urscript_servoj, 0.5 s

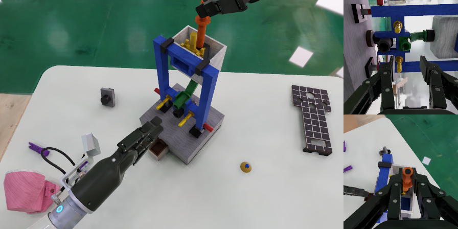R joints 135 -55 -74 53 -66 -73 53, 590 -51 412, 41 65 -65, 84 -54 -2, 14. L joints -44 56 58 -53 -23 56 -12, 472 52 172, 76 -65 0, -1 -1 100, 40. Camera 238 -3 651, 49 4 -87, 2 -100 -3
servoj([2.3588, -0.9606, -1.2965, 0.9287, -1.1573, -1.2719, 0.9233]) # right
rq_move(218) # right
servoj([-0.7630, 0.9846, 1.0040, -0.9255, -0.4033, 0.9693, -0.2072]) # left
rq_move(148) # left

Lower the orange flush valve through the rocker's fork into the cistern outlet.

servoj([2.3269, -0.9449, -1.2973, 0.9571, -1.1623, -1.2452, 0.9179]) # right
rq_move(255) # right
rq_move(147) # left
